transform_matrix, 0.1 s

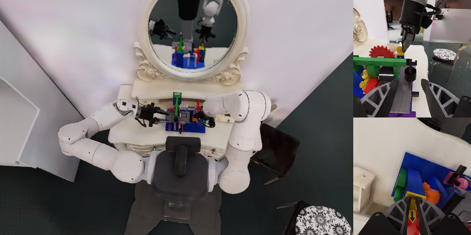R 397 -119 144, 23 10 -97, -34 94 1, 10. L 357 96 182, 2 -93 -37, -100 -3 2, 37. Camera -199 12 1242, 47 2 -88, 6 -100 1
right matrix: -0.910 -0.343 0.233 0.397 -0.329 0.939 0.099 -0.119 -0.253 0.014 -0.967 0.144; gripper: 0.010
left matrix: 0.031 -0.999 0.016 0.357 -0.365 -0.026 -0.931 0.096 0.930 0.023 -0.366 0.182; gripper: 0.037

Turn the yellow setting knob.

right matrix: -0.951 -0.191 0.243 0.394 -0.188 0.982 0.038 -0.123 -0.246 -0.010 -0.969 0.142; gripper: 0.002
left matrix: 0.031 -0.999 0.016 0.357 -0.365 -0.026 -0.930 0.096 0.930 0.023 -0.366 0.182
